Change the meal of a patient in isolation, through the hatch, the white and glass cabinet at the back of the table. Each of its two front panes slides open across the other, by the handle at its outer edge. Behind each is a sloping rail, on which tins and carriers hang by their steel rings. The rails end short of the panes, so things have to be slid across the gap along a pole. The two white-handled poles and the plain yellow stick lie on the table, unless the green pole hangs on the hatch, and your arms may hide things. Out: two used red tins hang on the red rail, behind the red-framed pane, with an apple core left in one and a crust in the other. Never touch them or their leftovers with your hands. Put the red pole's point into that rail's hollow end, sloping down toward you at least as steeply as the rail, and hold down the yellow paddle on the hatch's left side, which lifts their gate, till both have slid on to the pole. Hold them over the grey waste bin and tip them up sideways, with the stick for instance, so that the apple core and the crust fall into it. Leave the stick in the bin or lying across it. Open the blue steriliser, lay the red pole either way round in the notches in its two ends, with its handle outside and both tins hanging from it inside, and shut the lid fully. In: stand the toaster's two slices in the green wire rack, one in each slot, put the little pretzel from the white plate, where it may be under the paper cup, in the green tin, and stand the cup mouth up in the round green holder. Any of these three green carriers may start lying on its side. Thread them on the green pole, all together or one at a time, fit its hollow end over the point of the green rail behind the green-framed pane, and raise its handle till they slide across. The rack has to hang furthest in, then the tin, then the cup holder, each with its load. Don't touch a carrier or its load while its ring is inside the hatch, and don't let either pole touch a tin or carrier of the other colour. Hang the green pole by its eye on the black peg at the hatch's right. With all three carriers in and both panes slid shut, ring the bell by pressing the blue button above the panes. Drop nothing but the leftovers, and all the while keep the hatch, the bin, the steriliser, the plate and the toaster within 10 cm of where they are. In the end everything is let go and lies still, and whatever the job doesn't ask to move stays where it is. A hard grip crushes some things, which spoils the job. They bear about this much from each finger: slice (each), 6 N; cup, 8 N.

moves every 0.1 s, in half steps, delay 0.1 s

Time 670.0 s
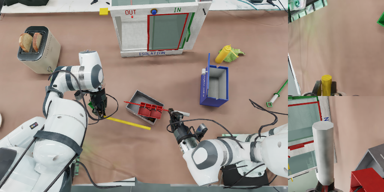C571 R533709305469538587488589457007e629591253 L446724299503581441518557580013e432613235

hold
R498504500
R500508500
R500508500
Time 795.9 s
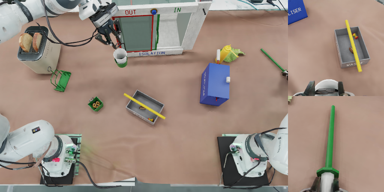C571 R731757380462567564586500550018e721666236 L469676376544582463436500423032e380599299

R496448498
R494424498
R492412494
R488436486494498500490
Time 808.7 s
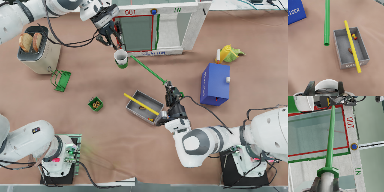C571 R529681330479504598518402508018e625590266 L470676375544582462435499424032e380599299

L547502463
L541500467502494498490
L535498471502492500490
L529498475502492500490
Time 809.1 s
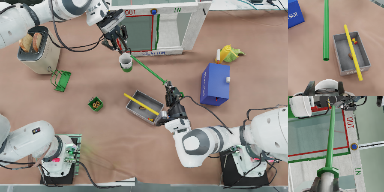C571 R529681330479504598518402508018e625590266 L477678370544581461434499425032e382598298

L525498479502494500490
L525498481
L524496483
L524496483502494500490
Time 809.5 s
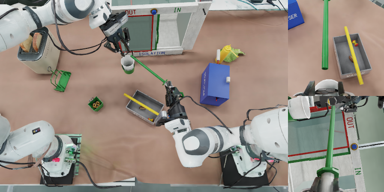C571 R529681330479504598518402508018e625590266 L479678367544582462435499424032e383597296

L524496483500494500490
L522496485500494500490
L518496489500494500490
L514496492502494498490
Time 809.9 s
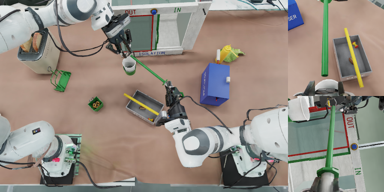C571 R529681330479504598518402508018e625590266 L481678365543582462435499424032e384597296

L512494494502494498490
L510494494
L508494494
L506496494
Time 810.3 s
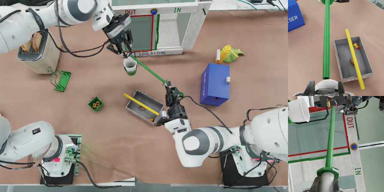C571 R529681330479504598518402508018e625590266 L482678365544581462435500424032e384597295

L502498496
hold
hold
L496500502
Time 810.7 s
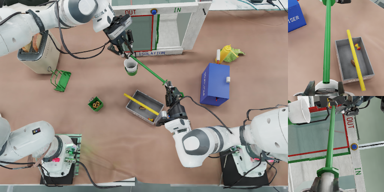C571 R529681330479504598518402508018e625590266 L483678364544582464436500423032e385596293

L498498502
L500498502
hold
L504498500
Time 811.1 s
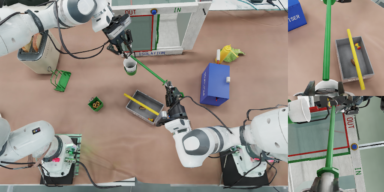C571 R529681330479504598517402508018e625590266 L482678364545582464437500422032e385596293

L504498500
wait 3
L508498496
L514498492
L520498489
L524498485
L526500485
L528502485
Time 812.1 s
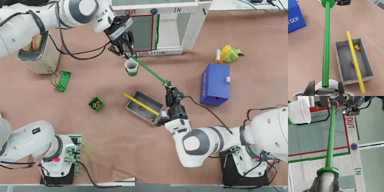C571 R529681330479504598517402508018e625590266 L484677363545582463436500423032e385596293

L537506475
L547510467
L557512456
L563514450
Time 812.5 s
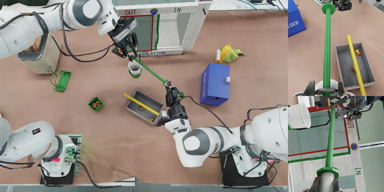C571 R529681330479505598517402508018e625590266 L490677359545581463436500423032e386596292

L566514446
L565514448
L563514448
L563514448
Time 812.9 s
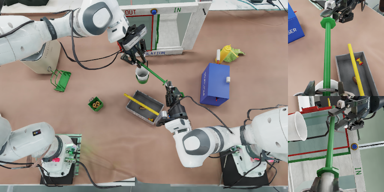C571 R529681330479505598517402508018e625590266 L498678352545581463436500423032e388596292

L563514448
L563512448
L563512450
L559512456
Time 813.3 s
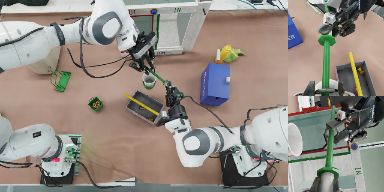C571 R529681330479505598517402508018e625590266 L508679344544582464436500423032e391596291

L549512465
L543512473
L537514479
L532514483
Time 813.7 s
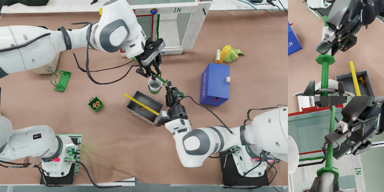C571 R529681330479505598517402508018e625590266 L516680337545582464437501422032e393596290

L528514487
L522514491
L518514492
L518516494
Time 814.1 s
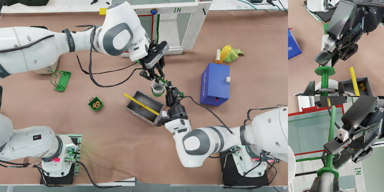C571 R529681330479505598517402508018e625590266 L519680334546581463437500422032e394596291

L518516494
L518518494
L514516498
L510516502
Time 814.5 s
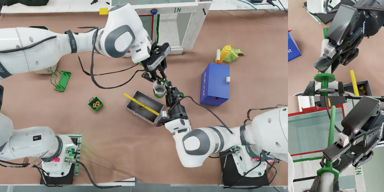C571 R529681330479505598517402508018e625590266 L521680332546581463437500422032e394597292

L506514506
L504514508
L504514508
L504514508
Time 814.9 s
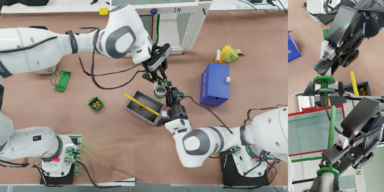C571 R529681330479505598517402508018e625590266 L522681331546581463437500422032e394597292

L504510506
L506506504
L504500504
L502496504
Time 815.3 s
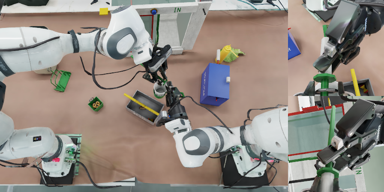C571 R529681330480505598517402508018e625590266 L522683332545582464437500422032e395598294

L500496502
L500496500
L498496498
hold
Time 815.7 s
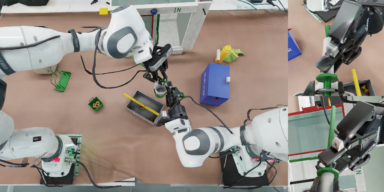C571 R529681330480505598517402508018e625590266 L523682333545581463437500423032e395598295

L496498498
L496500498
L496500498
L496500498
L496500498500500502524
L496500498500500502524
L496500498500500502524
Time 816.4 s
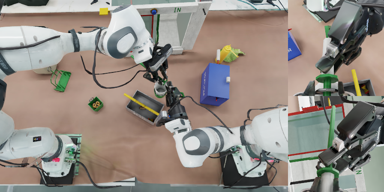C571 R530681330480505598517402508018e625590266 L523682333545581463437500423032e395598295

L498498500500500500516
hold
hold
hold
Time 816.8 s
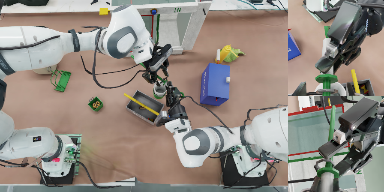C571 R530681330480505598517402508018e625590266 L523682332545581463437500423055e395598295

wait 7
L490484506
L482468513
L461432521502500502500
L445402525
L428420514504502502500
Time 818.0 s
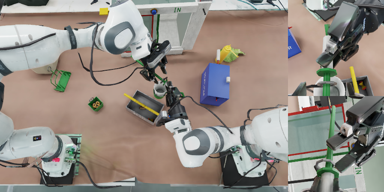C571 R530681330480505598517402508018e625590266 L520679334544582463437499423055e394597293

L414452502508502504500
L406490491512502506500
L430512490512500506500
L424520492514500506500
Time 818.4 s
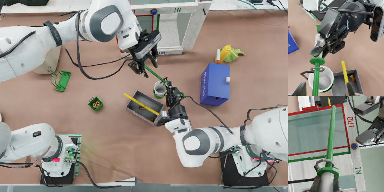C571 R530681330480505598517402508018e625590266 L507667336541583463436498423055e395593278

L418516496514500506500
L404508497512500506500
L424504504512500504500
L424500500512500502500
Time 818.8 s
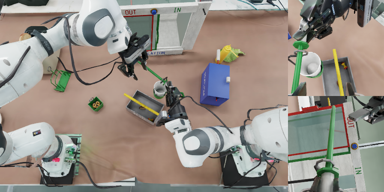C571 R529681330480505598517402508018e625590266 L495669334536587466435497424055e400592262

L422500494512500502500
L412502492510502502500
L430504492508502500500e500510434
L430504492510502500500
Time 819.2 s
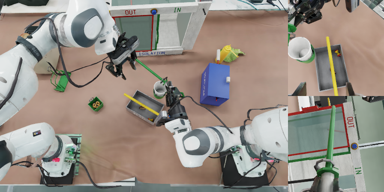C571 R529681330480505598517402508018e625590266 L483668334531590470436497424055e403593251

L426506488510502500500
L412508488510502502500
L426510490508502502500
L420514492510504504500
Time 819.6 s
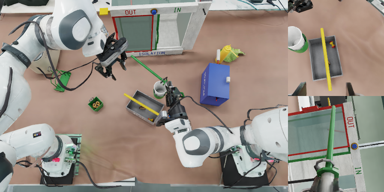C571 R529681330480505598517402508018e625590266 L473667333529592473436498423055e403595243

L414518490510504506500
L402522489510506508500
L418522492510506506500e487512456
L418530492510506506500e485512456
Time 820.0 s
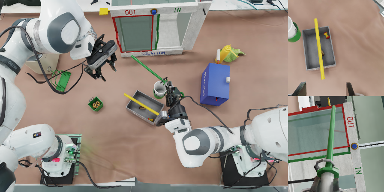C571 R529681330480505598517402508018e625590266 L462668332526593476436499423055e404597236

L414540490510506506500
L406548491510506508500
L424542494510504506500
L426552496510504506500
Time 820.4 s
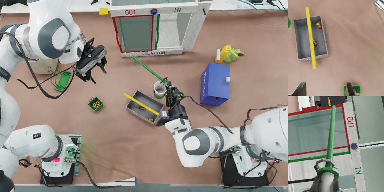C571 R529681330480505598517402508018e625590266 L451671331523595478435498424055e403599231

L426562498512506506500
L420574498512506508500
L434562498510506506500
L438568496510506506500
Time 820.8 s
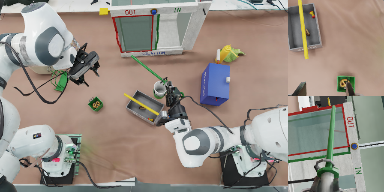C571 R529681330480505598517402508018e625590266 L442677330520596481435498424055e403601227

L440574496510506506500
L436586496510506506500e481504479
L448572497508506504500e478502483
L452578497508506504500
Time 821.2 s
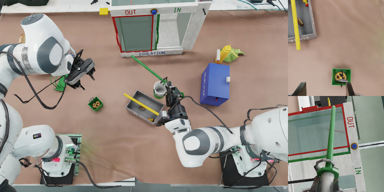C571 R529681330480505598517402508018e625590266 L435686330518597483435498424055e404602224

L456582497508508504500
L456590497508508504500
L464578495506508504500
L470574495506506504500
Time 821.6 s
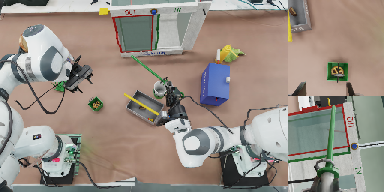C571 R529681330480505598517402508018e625590266 L428697330516598485435499424055e403602223

L478566497504506502500
L484562500504506502500
L490556498504506500500
L494550500502506498500
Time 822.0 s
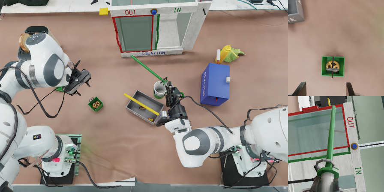C571 R529681330480505598517402508018e625590266 L423704329513598487435498424055e403602223

L498546500502506496500
L502542500500506496500
L504542500500506496500
L506542500500506496500
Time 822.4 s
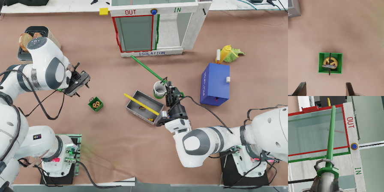C571 R529681330479505598517402508018e625590266 L421708329511599488435498424055e403602223

L506542500500506494500
L508538498500506494500
L510532498498506494500
L512526498498504494500
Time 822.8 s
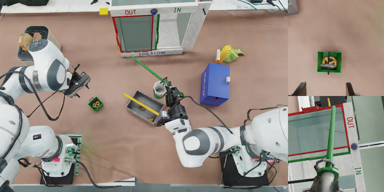C571 R529681330479505598517402508018e625590266 L420710329511599489435498424055e403602224

L512524500500504494500
L512522500500504494500
L512522500500504494500
L510520498498504496500
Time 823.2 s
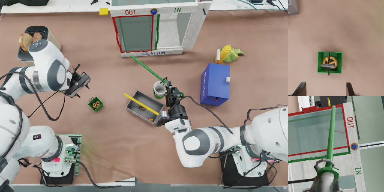C571 R529681330479505598517402508018e625590266 L421711329512599489434499424055e403602225

L508516498
L506508500
L504502500
hold
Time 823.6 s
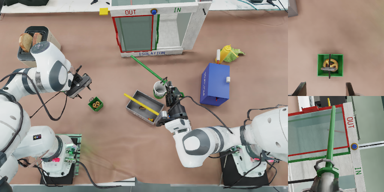C571 R529681330479505598517402508018e625590266 L422714329513598488433499425055e402600227

L500494502
L500494502
L500494502
L500494502
L500494502
L500494502
L498496500
L498496500
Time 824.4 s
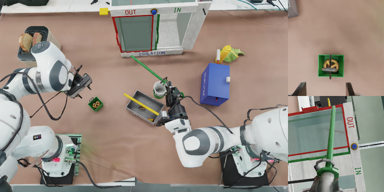C571 R529681330479505598517402508018e625590266 L422714329513598487433500426055e402600228

L498498498
L498498498
L506524490500502500500
L514552482
L513556480
L513572476500504502500
L515578476
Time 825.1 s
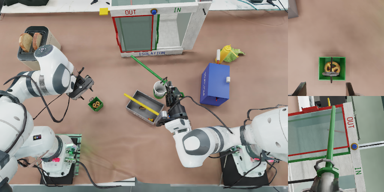C571 R529681330479505598517402508018e625590266 L424718328513599489433500426055e402600228

L514576482
L512570484496504498500
L508556488494504498500
L508544490494504498500
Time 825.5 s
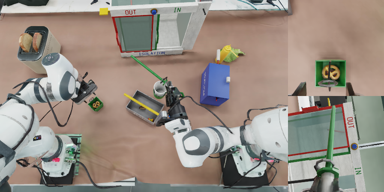C571 R529681330479505598517402508018e625590266 L425726326512599490432501427055e402599231

L508536492
L506530492
L506524494
L504520494
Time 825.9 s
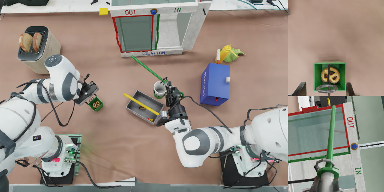C571 R529681330479505598517402508018e625590266 L426729325512599489432500427055e401597235

L502518494
L502518494
L502516494
L502516494
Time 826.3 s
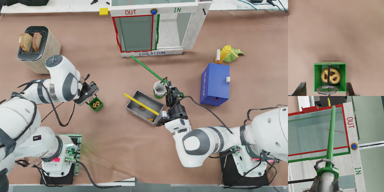C571 R529681330479505598517402508018e625590266 L426729325512599489431500427055e401596236

L500512496498500498460
L500506498500500500460
L500502500500500500460
L500498502500500500462
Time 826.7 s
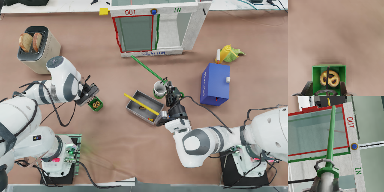C571 R529681330479505598517402508018e625590266 L426732324513598487431500428035e401596238

L500498502500500500468
L500498502500500500468
L500498502500500500468
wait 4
L500486502
L500474502
L500450500
L498428500
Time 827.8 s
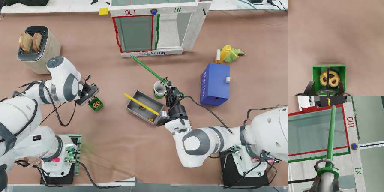C571 R529681330479505598517402508018e625590266 L427731324513598487431500428032e401596238

L500404508
L500390514504500504490
L519390537506500506490
L538396555504496508490
